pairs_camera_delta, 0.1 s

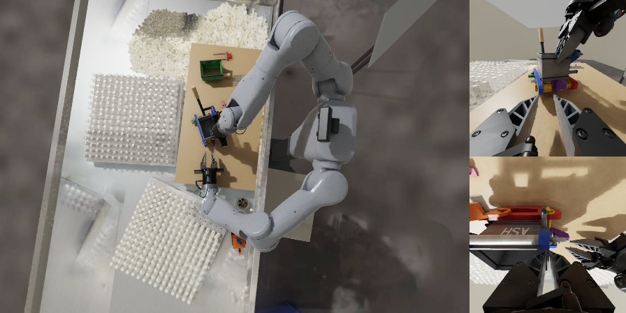R -106 -91 1000, -46 23 86, 31 95 -9, 3. L -127 -14 1052, -9 -96 28, 100 -9 1, 26. Camera 1167, 0 -7 -100

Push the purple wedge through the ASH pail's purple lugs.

R: position x=+2 y=-1 z=+1 rotation rx=+0.3 ry=+0.3 rz=+0.0 grip=-3 | L: position x=+0 y=+0 z=+0 rotation rx=+0.0 ry=+0.0 rz=-0.1 grip=+1
